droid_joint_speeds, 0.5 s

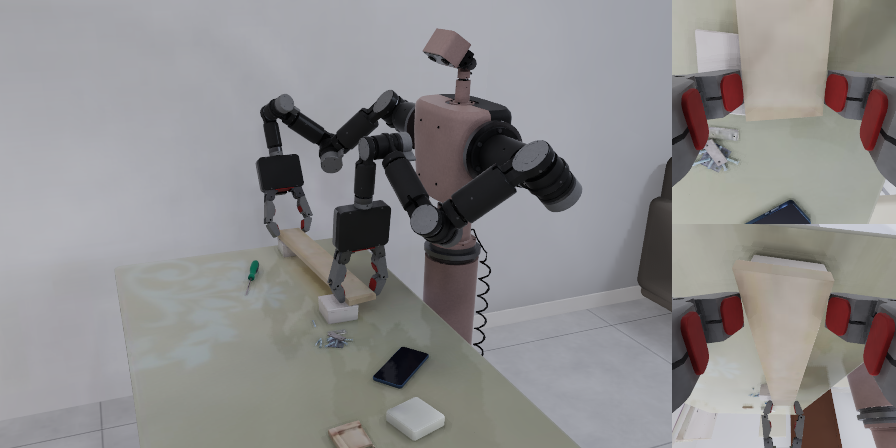R joints -52 62 -93 88 64 -121 -73, 374 -406 59, -3 48 -88, -100 -5 1, 71. L joints -135 -112 152 -90 -39 118 2, 336 91 55, 1 -11 -99, -100 -4 0, 72. Camera 952 1615 857, -32 -88 -34, -94 34 0

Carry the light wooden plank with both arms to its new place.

[0.08, -0.01, -0.01, -0.01, 0.04, -0.06, 0.06, 0.45, -0.07, -0.04, -0.05, 0.01, -0.05, 0.06, -0.02, 0.45]
